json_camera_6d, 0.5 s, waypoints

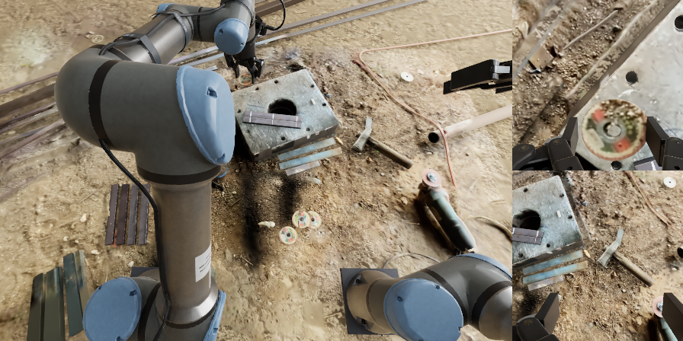R 381 -146 424, -1 -9 100, 100 -2 0, 88. L -38 -338 867, 1 39 92, 91 39 -18, 60. Camera 813, 0 -38 -92
{"right": {"position": [0.381, -0.146, 0.424], "rotation": [-0.021, -0.996, -0.086, 1.000, -0.021, 0.003], "gripper": 0.088}, "left": {"position": [-0.038, -0.338, 0.867], "rotation": [0.424, -0.837, 0.346, 0.905, 0.386, -0.176], "gripper": 0.060}}

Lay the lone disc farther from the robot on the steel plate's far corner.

{"right": {"position": [0.381, -0.146, 0.424], "rotation": [-0.021, -0.996, -0.086, 1.000, -0.021, 0.004], "gripper": 0.088}, "left": {"position": [0.109, -0.368, 0.901], "rotation": [0.425, -0.836, 0.347, 0.905, 0.390, -0.169], "gripper": 0.050}}
